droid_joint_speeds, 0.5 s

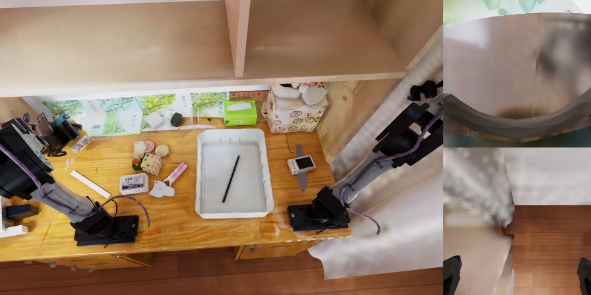R joints -56 109 128 -91 -22 -52, 270 -636 309, 47 -3 -88, -1 -100 3, 90. L joints 41 95 45 -4 37 -2, 346 518 89, 76 -15 -64, 27 -81 51, 82. Camera -202 -12 858, 50 -3 -86, -6 -100 0

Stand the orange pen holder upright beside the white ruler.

[0.00, 0.00, 0.00, 0.00, 0.00, 0.00, 0.00, 0.07, 0.27, -0.17, 0.91, 0.35, 0.23, 0.14]
